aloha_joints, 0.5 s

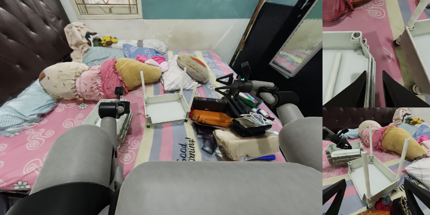R joints 4 45 23 -115 39 20 -74, 533 -226 328, 37 91 -15, 93 -38 -1, 89. L joints 15 13 14 -140 1 75 -18, 524 281 170, 74 -1 -68, -1 -100 0, 24. Torso joints 371. Base. Camera 65 61 644, 69 0 -72, 1 -100 0
[0.263, 0.230, 0.245, -2.445, 0.009, 1.313, -0.307, 0.27, 0.075, 0.781, 0.398, -2.013, 0.680, 0.357, -1.290, 0.99, 0.371, 0.000, 0.000, 0.000]

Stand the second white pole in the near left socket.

[0.070, 0.511, 0.365, -2.143, 0.147, 1.396, -0.480, 0.26, 0.075, 0.781, 0.398, -2.013, 0.680, 0.357, -1.290, 0.99, 0.371, 0.000, 0.000, 0.000]
